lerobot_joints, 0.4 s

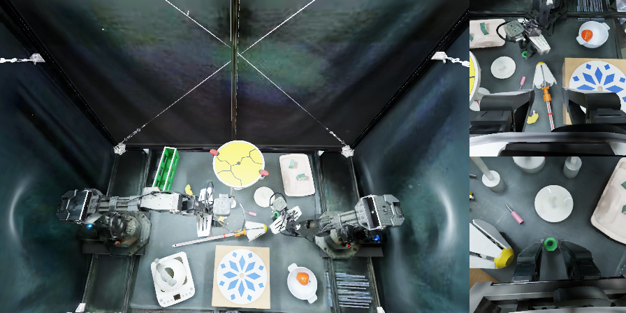R joints 3 -6 60 -66 34 114, 87 -198 35, 49 32 -81, 58 -82 2, 27. L joints -1 -8 -5 0 62 -1, -1 28 344, -1 -63 -78, -100 1 1, 31. Camera -204 -2 1250, 43 0 -90, 1 -100 1
{"right_j1.pos": 3.1, "right_j2.pos": -6.0, "right_j3.pos": 60.2, "right_j4.pos": -65.8, "right_j5.pos": 33.8, "right_j6.pos": 114.4, "right_grip.pos": 40, "left_j1.pos": -0.6, "left_j2.pos": -8.0, "left_j3.pos": -5.0, "left_j4.pos": 0.4, "left_j5.pos": 62.3, "left_j6.pos": -1.5, "left_grip.pos": 47}

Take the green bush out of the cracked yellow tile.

{"right_j1.pos": 2.4, "right_j2.pos": -6.2, "right_j3.pos": 61.6, "right_j4.pos": -66.4, "right_j5.pos": 32.4, "right_j6.pos": 115.0, "right_grip.pos": 0, "left_j1.pos": -0.6, "left_j2.pos": -8.1, "left_j3.pos": -5.0, "left_j4.pos": 0.4, "left_j5.pos": 62.3, "left_j6.pos": -1.5, "left_grip.pos": 48}
